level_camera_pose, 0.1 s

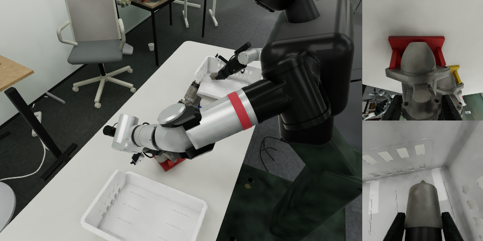R 243 856 1184, -53 78 34, 57 3 82, 49. L -92 784 587, 39 82 42, -65 -8 76, 53. Camera 913, 0 73 68, 100 0 0
R561714546447578534557503582049 L477696397539582542435492576053

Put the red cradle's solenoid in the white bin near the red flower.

R561716547449578536557500582006 L477696397539582542435492576011
